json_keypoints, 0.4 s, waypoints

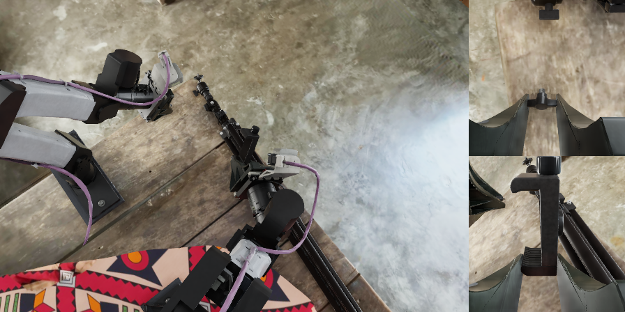R 299 0 106, 39 89 -22, 76 -45 -47, 32. L 262 258 22, 71 -9 -69, -14 -99 -1, 27. Camera 133 -187 893, 20 25 -95, 79 -62 0
{"right": {"points": [252.2, -107.4, 131.8, 279.6, 11.5, 118.0, 319.1, -11.8, 93.6]}, "left": {"points": [176.4, 269.0, 105.6, 258.8, 234.5, 22.1, 265.5, 280.9, 22.7]}}

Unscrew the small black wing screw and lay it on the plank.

{"right": {"points": [252.0, -107.4, 131.7, 291.5, 4.3, 110.4, 306.7, -4.6, 101.1]}, "left": {"points": [176.1, 267.8, 105.2, 260.0, 245.0, 21.9, 263.0, 264.7, 21.9]}}
